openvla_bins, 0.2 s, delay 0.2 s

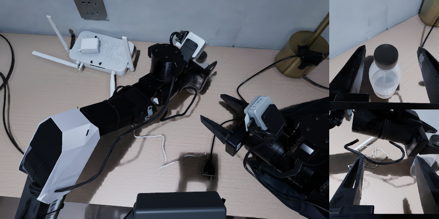R 103 -1 466, -69 -53 49, 70 -67 26, 60. L 99 -136 596, 62 -54 57, 76 61 -24, 61. Camera 687, 0 -37 -93

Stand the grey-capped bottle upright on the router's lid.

128 128 128 128 128 128 142 128 129 128 128 128 128 49
